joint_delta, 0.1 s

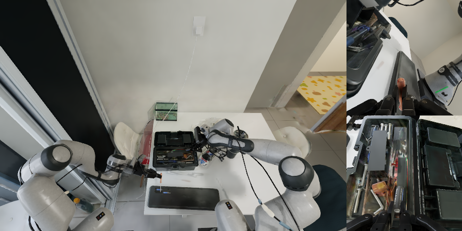R joints 105 -52 -107 -129 -22 140 -80, 536 -202 131, 0 58 -81, 100 0 0, 14. L joints 47 48 -48 -137 -51 124 103, 353 26 94, -28 -95 -16, -64 6 77, 10. Camera -88 -31 1146, 69 -3 -73, -3 -100 2

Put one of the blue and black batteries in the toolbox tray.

R523490473497491524502486 L500500500500500500500490
